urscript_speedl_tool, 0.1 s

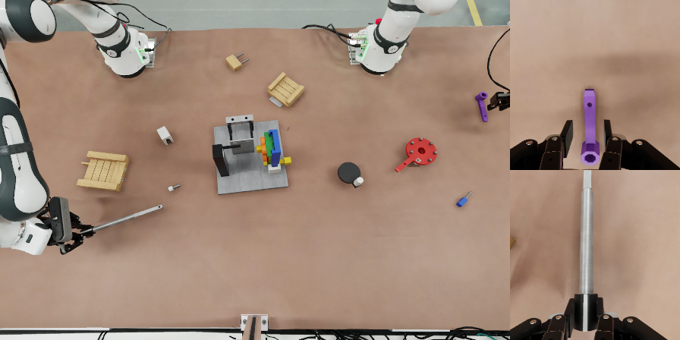R -556 868 113, 27 96 10, 35 0 -94, 26. L 869 868 558, 1 99 17, -100 0 7, 38. Camera 932, -2 94 34, 100 2 0

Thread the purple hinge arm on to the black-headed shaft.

speedl(in_tool([0.119, -0.076, -0.028, -0.03, 0.00, 0.14]), a=5) # right
rq_move(255) # right
speedl(in_tool([0.000, 0.000, 0.000, 0.00, 0.00, 0.00]), a=5) # left
rq_move(145) # left
